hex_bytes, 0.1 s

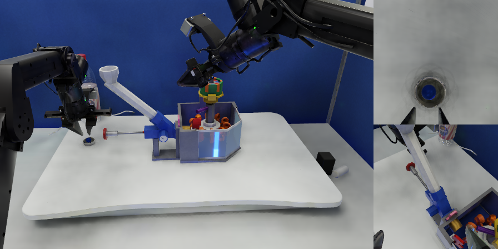R 10 209 596, -69 58 44, 54 0 84, 72. L -290 421 724, -2 94 34, 100 0 7, 22. Camera 465, 0 48 88, 100 0 0

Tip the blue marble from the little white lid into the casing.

80080080080080080029A7FC7FE823800800800C3F
